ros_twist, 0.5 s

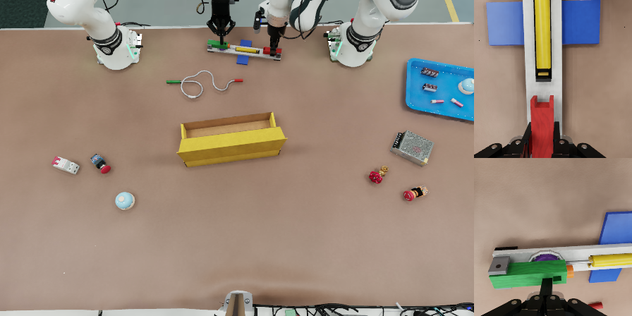R -47 -54 55, 49 0 -87, 15 99 8, 1. L -10 173 31, 0 0 -100, -99 17 0, 25. Camera 875 20 1044, -35 -1 -94, 0 100 -1

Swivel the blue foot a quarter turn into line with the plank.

right_twist: {linear: {x: -0.020, y: 0.042, z: 0.093}, angular: {x: 0.00, y: 0.24, z: -0.01}}
right_gripper: {position: 0.041}
left_twist: {linear: {x: 0.001, y: 0.000, z: 0.000}, angular: {x: 0.00, y: 0.00, z: 0.00}}
left_gripper: {position: 0.000}
